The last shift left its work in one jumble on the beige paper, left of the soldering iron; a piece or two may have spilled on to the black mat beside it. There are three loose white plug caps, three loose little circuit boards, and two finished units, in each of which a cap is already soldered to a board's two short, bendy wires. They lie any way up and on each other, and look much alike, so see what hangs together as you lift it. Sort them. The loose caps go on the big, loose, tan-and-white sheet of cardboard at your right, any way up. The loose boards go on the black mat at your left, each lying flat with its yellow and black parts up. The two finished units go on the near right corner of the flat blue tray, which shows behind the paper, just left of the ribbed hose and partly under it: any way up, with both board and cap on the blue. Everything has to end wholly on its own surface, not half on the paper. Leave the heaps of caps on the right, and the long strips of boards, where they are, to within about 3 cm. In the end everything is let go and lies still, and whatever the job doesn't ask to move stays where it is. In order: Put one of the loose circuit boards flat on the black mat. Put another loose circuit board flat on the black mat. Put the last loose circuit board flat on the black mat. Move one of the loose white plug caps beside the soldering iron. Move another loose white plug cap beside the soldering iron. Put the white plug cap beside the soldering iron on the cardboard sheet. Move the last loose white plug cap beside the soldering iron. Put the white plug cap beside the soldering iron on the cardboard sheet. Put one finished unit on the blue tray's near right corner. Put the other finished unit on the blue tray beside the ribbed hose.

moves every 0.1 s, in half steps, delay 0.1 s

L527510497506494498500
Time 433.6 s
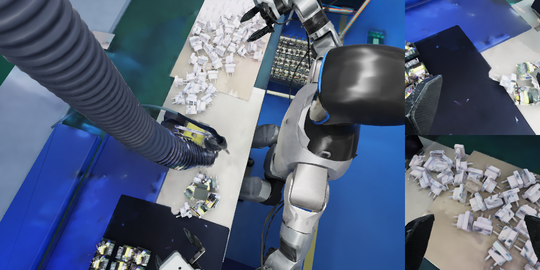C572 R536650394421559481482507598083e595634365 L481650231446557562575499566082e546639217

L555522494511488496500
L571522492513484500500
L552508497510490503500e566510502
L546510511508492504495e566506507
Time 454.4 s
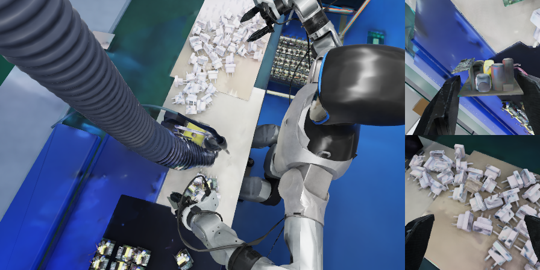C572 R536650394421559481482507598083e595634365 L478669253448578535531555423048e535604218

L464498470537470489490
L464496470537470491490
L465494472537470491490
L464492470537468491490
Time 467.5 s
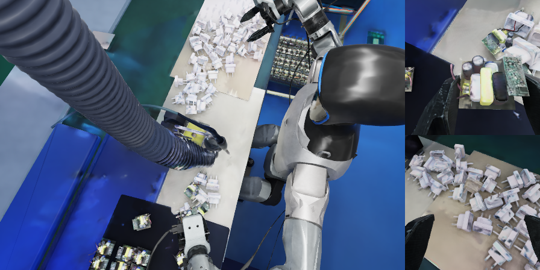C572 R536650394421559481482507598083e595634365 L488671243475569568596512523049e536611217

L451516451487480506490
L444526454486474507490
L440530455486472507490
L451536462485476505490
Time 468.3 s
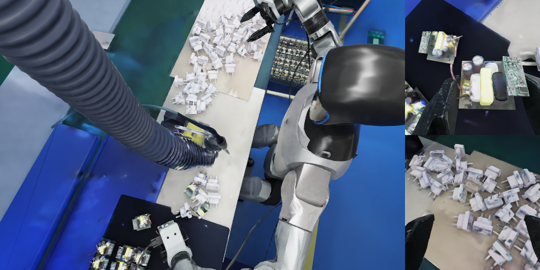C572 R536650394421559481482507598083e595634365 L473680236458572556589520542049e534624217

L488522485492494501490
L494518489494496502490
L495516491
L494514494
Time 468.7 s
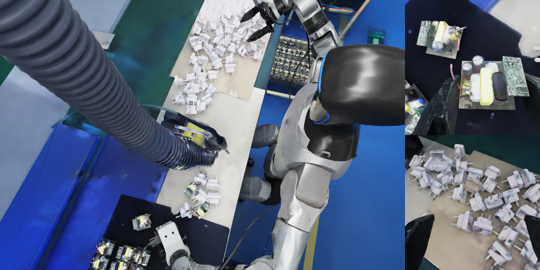C572 R536650394421559481482507598083e595634365 L472685235456573553587521544049e532628218

L494514494
L496512495
L495504493
L496500495
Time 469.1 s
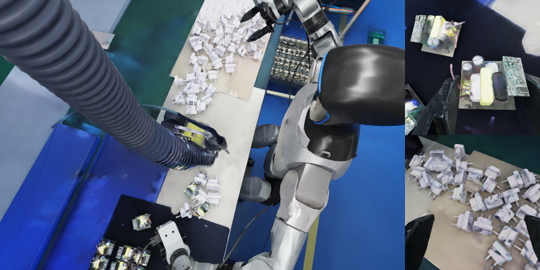C572 R536650394421559481482507598083e595634365 L471687235456573552587521544049e532630219

L496496495
L496498495
L496496495
L496496495
L498496494
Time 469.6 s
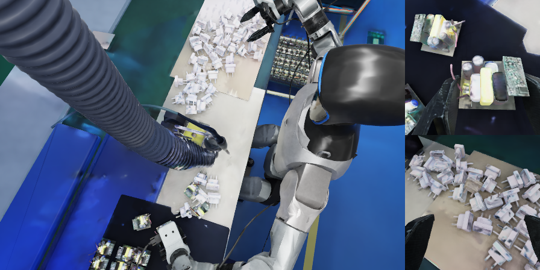C572 R536650394421559481482507598083e595634365 L471687235456573552587522544049e532630219

L497496497
L497498497
hold
hold
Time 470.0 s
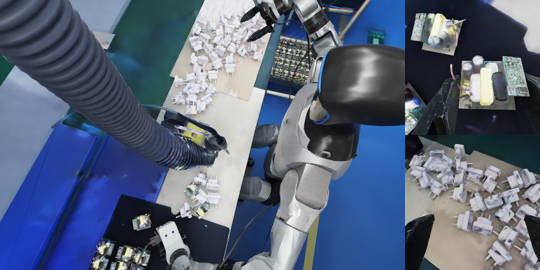C572 R536650394421559481482507598083e595634365 L471687234455573551587522544049e532630219

hold
hold
L501500502502502499515
L501500502502502499515
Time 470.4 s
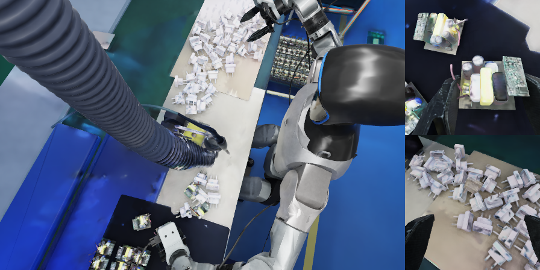C572 R536650394421559481482507598083e595634365 L471687234455573551587523544049e532630219

L500500500500500500513
hold
hold
hold
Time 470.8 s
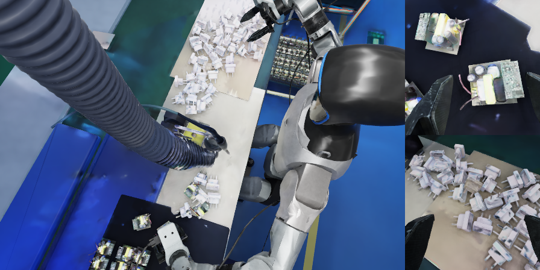C572 R536650394421559481482507598083e595634365 L471687234455573551587523544062e532629219

hold
L514468487
L529436473
L548422504505514496500
L555422542511528494500
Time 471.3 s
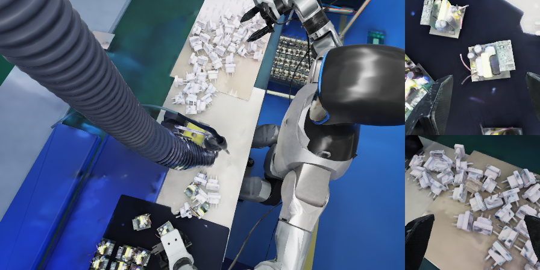C572 R536650394421559481482507598083e595634365 L475682228457577548588522543062e534623217

L559438566512536492500
L556452570512536492500
L544468559511528494500
L550484553508528493500
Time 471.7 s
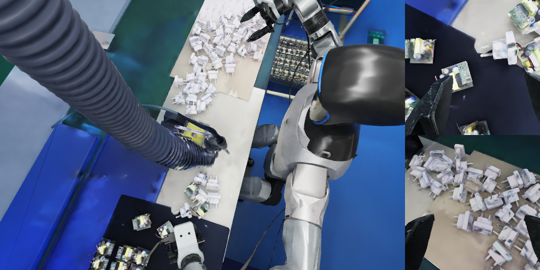C572 R536650394421559481482507598083e595634365 L486672238473577558596516524062e536609217

L561496553507530489500
L551500544505526490500
L553510543503526490500
L555520538501526489500
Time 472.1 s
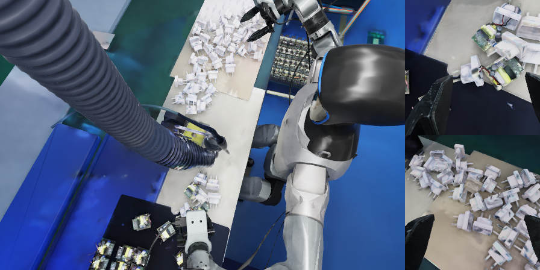C572 R536650394421559481482507598083e595634365 L494670246487575564599510508062e535604219

L555522538501528489500
L534514524500518494500
L527516518500514494500
L526514519500512494500
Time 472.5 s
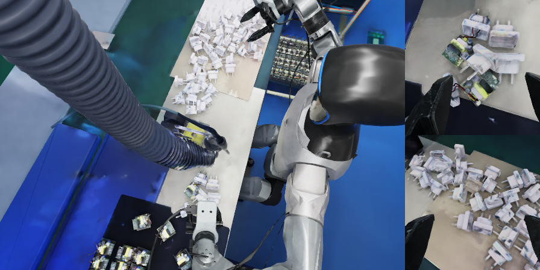C572 R536650394421559481482507598083e595634365 L502673252500576565600505494062e535605218

L526514519501512496500
L524512515501512496500
L520510514501510496500
L517510513501508496500
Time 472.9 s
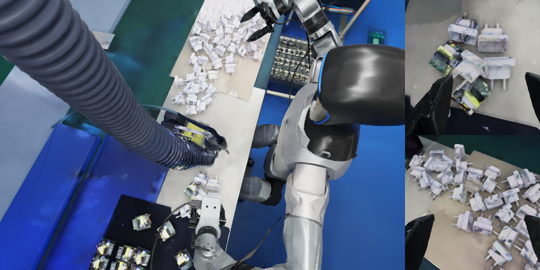C572 R536650394421559481482507598083e595634365 L506674255506576565599504487062e535606218

L517510511501506496500
L517510511501506497500
L517508511501508497500
L511506509501506497500
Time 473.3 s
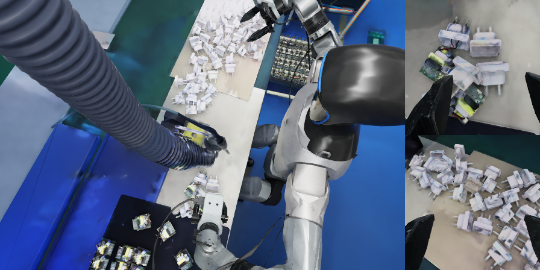C572 R536650394421559481482507598083e595634365 L508675256509576565599502484062e535608217

L506504504
L504504501
L504502501
L503502501
